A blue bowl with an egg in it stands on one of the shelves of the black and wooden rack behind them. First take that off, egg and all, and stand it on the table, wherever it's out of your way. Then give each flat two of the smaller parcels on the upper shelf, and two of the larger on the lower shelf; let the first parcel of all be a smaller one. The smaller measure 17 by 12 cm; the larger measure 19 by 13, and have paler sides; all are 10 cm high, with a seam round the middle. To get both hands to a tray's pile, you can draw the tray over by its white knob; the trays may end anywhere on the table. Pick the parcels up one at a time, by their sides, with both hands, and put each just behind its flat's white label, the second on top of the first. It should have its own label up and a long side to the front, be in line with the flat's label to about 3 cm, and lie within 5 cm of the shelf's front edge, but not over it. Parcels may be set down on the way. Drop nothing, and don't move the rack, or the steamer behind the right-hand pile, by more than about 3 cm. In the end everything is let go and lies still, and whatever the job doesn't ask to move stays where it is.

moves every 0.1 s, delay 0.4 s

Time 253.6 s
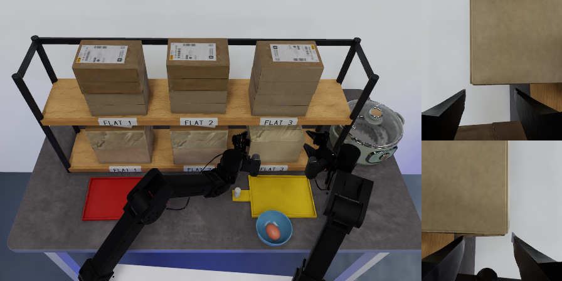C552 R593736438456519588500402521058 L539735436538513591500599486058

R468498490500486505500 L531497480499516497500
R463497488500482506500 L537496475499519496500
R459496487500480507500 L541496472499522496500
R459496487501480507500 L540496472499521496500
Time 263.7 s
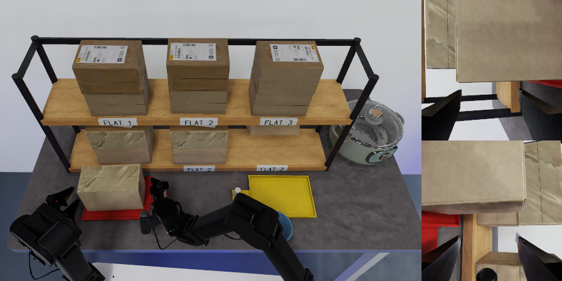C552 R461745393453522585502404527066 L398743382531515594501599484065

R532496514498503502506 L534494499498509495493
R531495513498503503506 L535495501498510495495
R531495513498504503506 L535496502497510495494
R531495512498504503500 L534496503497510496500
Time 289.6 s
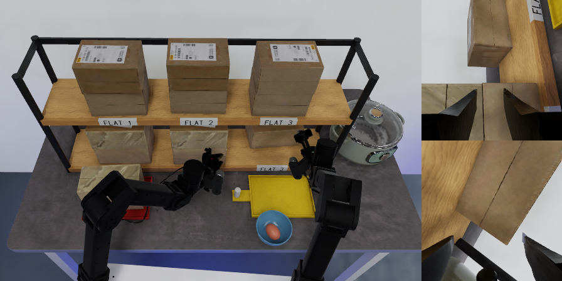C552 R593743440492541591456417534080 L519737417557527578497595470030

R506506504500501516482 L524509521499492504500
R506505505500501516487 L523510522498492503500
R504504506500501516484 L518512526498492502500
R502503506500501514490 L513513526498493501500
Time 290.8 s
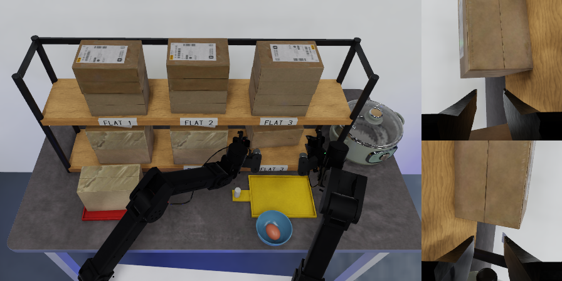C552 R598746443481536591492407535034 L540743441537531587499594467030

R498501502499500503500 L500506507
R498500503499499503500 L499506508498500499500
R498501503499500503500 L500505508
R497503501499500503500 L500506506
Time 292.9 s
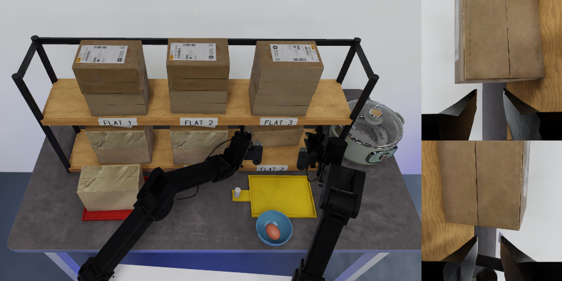C552 R599747449481534592500406535025 L543745449538532587502593464030

R472499497500489503500 L524496489500510496500
R465499496500485505500 L530494483500514495500
R463498496501484505500 L531493481500515494500
R462498495501483505500 L532492479500516494500
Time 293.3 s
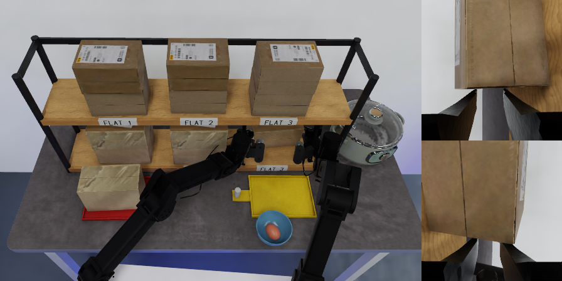C552 R597746455483533593500406533025 L545745451539533586502593464030

R462498493501484505500 L531492477500515494500
R462498491500484505500 L530493475499515495500
R461498487500484505500 L529493471499515495500
R460498483500483505500 L528493468499515495500
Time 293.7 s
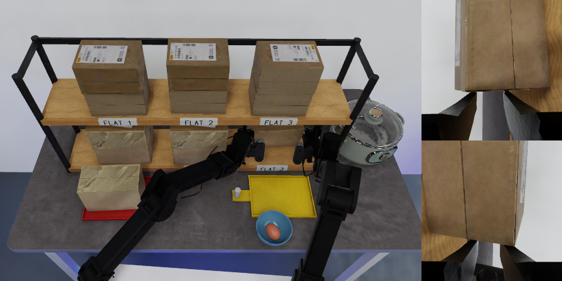C552 R597746454482533593500406534025 L546745451540532586502593464030

R461498480500483505500 L528493464499515495500
R461498478500483504500 L529493462499515495500
R462497476500484504500 L529493460499515495500
R462497475501483504500 L528492459500515494500
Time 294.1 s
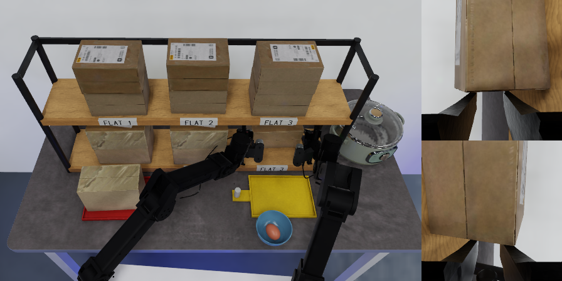C552 R596746452481533592501406534025 L545745450541532585502593464030

R461497475501483505500 L528492459500515494500
R461496475501483505500 L527491460500514494500
R461496477501482505500 L527491462499514495500
R460496478501482505500 L527491463499514495500
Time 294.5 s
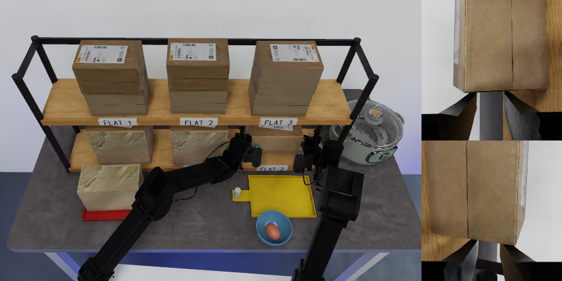C552 R594747444480534592501406535025 L543746445542533585502593463030

R460495481501482505500 L527491466500513494500
R461495483501482505500 L527490469500513494500
R462495487501482505500 L527490471500513494500
R462495490502482505500 L528490473500513495500
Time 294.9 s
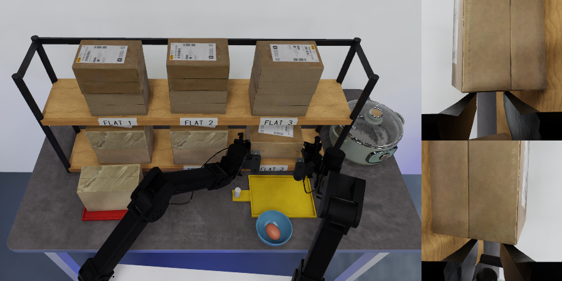C552 R593747437479535591501407536025 L542746438544534584501593462030

R468496493502485504500 L525491478500511495500
R473496496502487503500 L521492482500509496500
R481497498501491502500 L515494487500505498500
R487497499501494501500 L510496490500503499500
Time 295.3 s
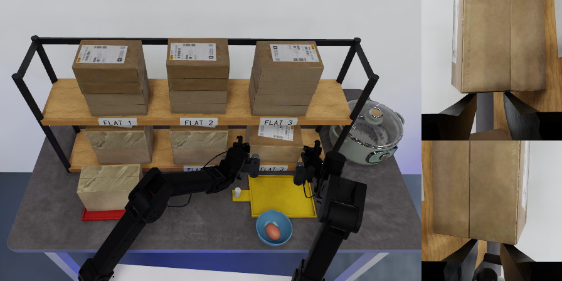C552 R592747433478536591501407537025 L542746435544533583501593462030

R489498500501495500500 L508497492500502499500
R493498500501496500500 L505497493
R497498500501497499500 L502497494500502499500
R500498500501498499500 L500497496
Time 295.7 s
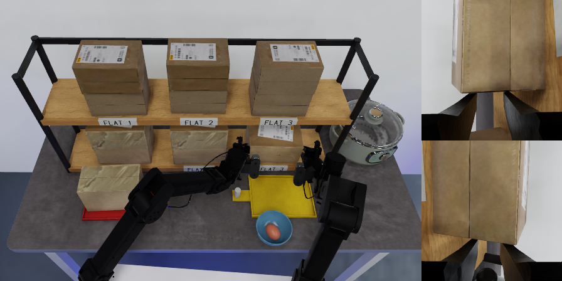C552 R592747432478535591501407536025 L541746435543533584501593462030

R502499500 L498497498500501500500
R504499501500500499500 L496497499501500500500
R505499501 L493498501501499500500
R507499500500501498500 L492497503501498500500
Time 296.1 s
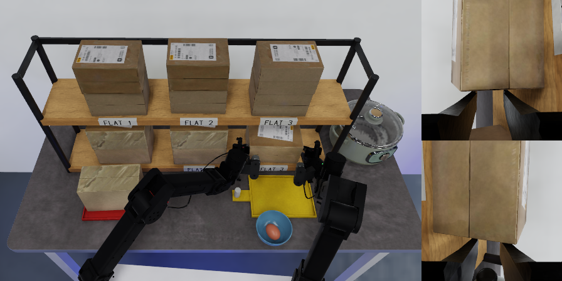C552 R592747433478535591500407536025 L541746434542534584501593462030

R505499500 L494496503
L495495503
L497496502
L497496502
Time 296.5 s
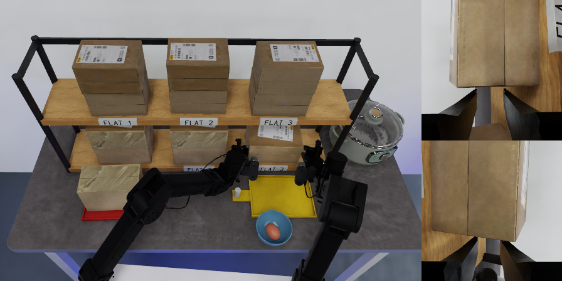C552 R593747433478535591500407536025 L540747433542534584501592462030

L497496502
L497496502
L497497502
L498499501
hold
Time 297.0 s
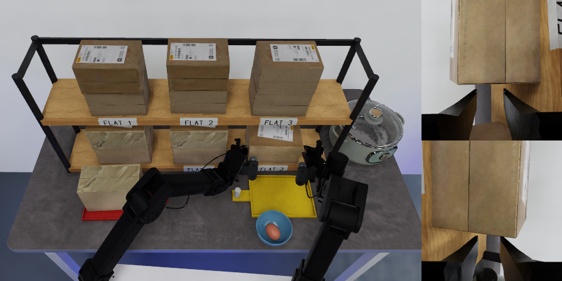C552 R594747433478536591500407537025 L539747434542534584501592462030

hold
hold
hold
R500500492498500501500 L494497493498501502500
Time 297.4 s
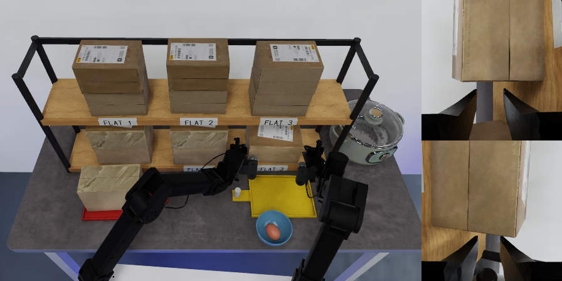C552 R594747433479536591499407536025 L539746434542533585502593463030

R500500485497500503500 L488493487496501503500
R497502478494499504500 L482490481493502504500
R492503475492498505500 L478491477491502504500
R483502477492497506500 L475493476490503504500
R478503481492497506500 L473494478490503504500
R473502486491497506500 L470494482489503503500
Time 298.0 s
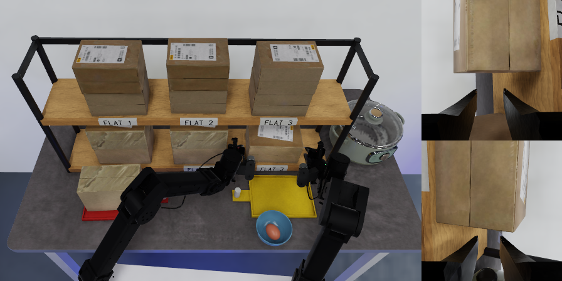C552 R594746430479538590500408538025 L535744431541537584499592460030

R469502489491497505500 L469495484489503503500
R468502491491497505504 L468496486489503503500
R468502493491497505500 L467497486490503503500
R467502494491497505507 L466497488490502502505
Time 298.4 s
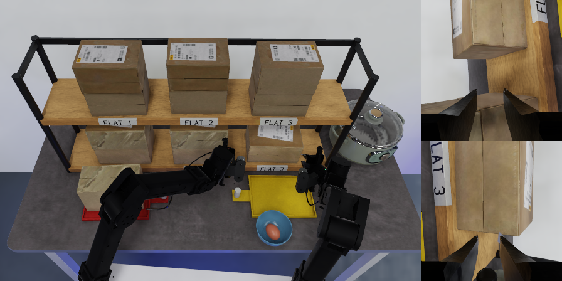C552 R589746422475544586504412547025 L525739423541547578494587451030

R467500496492497505505 L466496489490502502505
R466500496492497505506 L466497489490503502507
R466499496491497504500 L466497489490503502500
R465499496491497504505 L466498489490503502505
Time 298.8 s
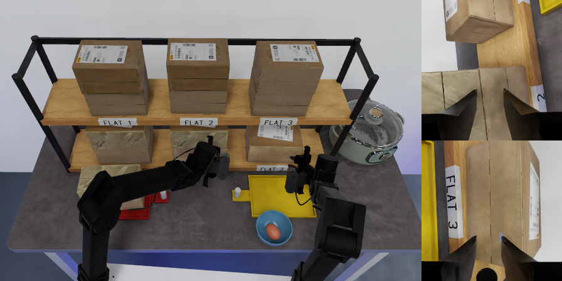C552 R577746419468552579505417556029 L512735419541557571490581442031

R466499496492497504500 L466498489491502502500
R466499496492497504506 L466498489491502502505
R465498496492497504500 L466498489491502502500
R465498496492497504506 L466498488491502501505
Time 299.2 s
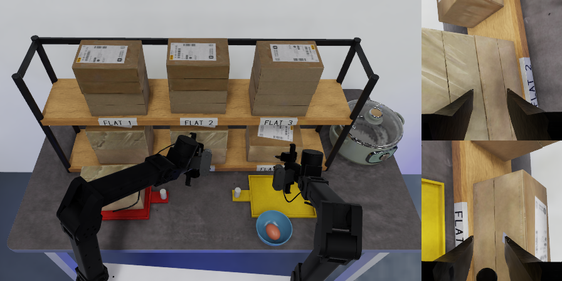C552 R564745417462558572505424564036 L498733416541565565488574434039

R465499495491497504500 L465498488491502501500
R465499495491497503506 L466497488491502500505
R464499494492497503500 L466498488491502500500
R465498494492497503505 L467498488491502500505
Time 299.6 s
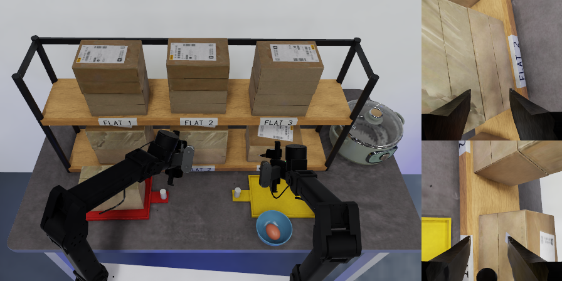C552 R550744416456562564504430571043 L485730413540571558487567427044

R465498494492497503500 L467497488491502500500
R464497494492498503506 L467495488491501499505
R464498494492498503505 L467495488492501499500
R464498494492498503506 L467496488492501498506
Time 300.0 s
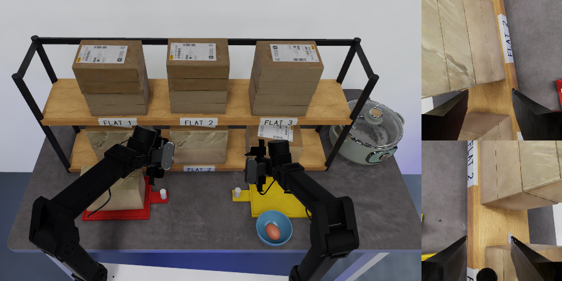C552 R536743414450567555502437578049 L470729410539576552487560421050

R464498493492498503500 L467497487492501498500
R464498492492497503506 L468497487492501498505
R464497492492498502500 L468497487492501498500
R464497492493498502505 L469498488492500497505
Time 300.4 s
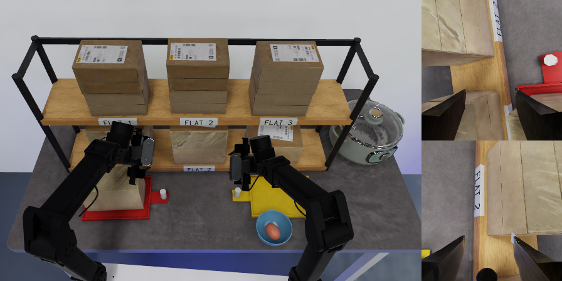C552 R522741412446570547500444583056 L456727408538580546490553416056

R463498492493498502500 L469499488492500497500
R464498492492498502500 L470499487493500497500
R464498492492498502500 L470499487493500496500
R464498491493498503500 L470500487493500496500
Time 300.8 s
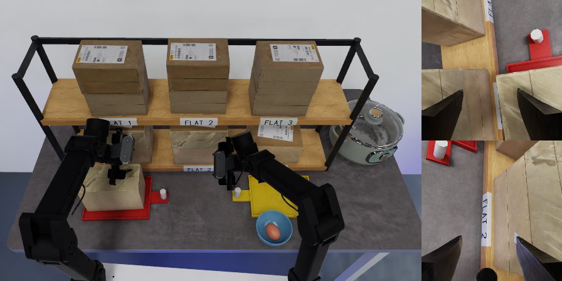C552 R508740409443572538498452588063 L442726405538583540493546412062

R464498491493498503500 L470500487493500495500
R464497491493499502500 L471500486493500495500
R464497491493499502500 L472501486494500495500
R464498490493498502500 L473502486494499495500
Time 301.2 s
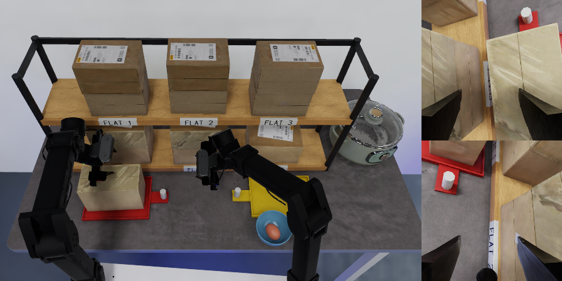C552 R494738406440574530495459591065 L428726402538585535497540408065

R464499490493498502500 L474503487494499494500
R464499490493498503500 L474505487494499493500
R465499489494499503500 L477507488494500493500
R477500492495499502500 L488504490496501495500
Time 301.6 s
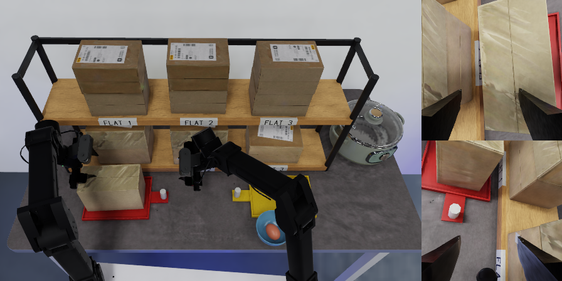C552 R480737403437574523494465594065 L414727399540586531501534406065

R481500493496499502500 L493504492497501495500
R482500495496499502500 L493505493497500494500
R482500495496499502500 L492507493497499494500
R483500493496499502500 L495504493498500495500
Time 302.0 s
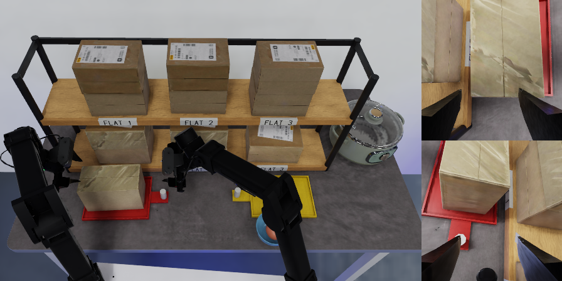C552 R467736400435574517493471595065 L402730396542586527505527404065

R488501494497499501500 L500501495498500496500
R490501496497499501500 L501501495498500495500
R491501497 L501502495498500495500
R491501496497499501500 L500502495498500495500
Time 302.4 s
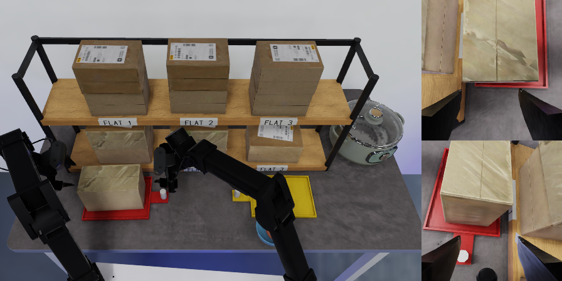C552 R461735398434574515493474596065 L397733394545586525506525403065

R490501495498499502500 L501502495498500496500
R490502496498499502500 L502502495498500496500
R490501497 L502502496498500496500
R493501498 L503501496498500496500
